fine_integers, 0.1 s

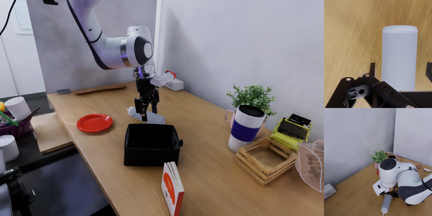R 656 200 34, 7 -21 -97, -94 -34 1, 78. Camera 246 -275 399, 63 63 -45, 74 -67 9
65596,20023,3391,24525,-17202,2711,7756

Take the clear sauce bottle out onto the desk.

65562,20612,7410,24679,-17330,2671,7841
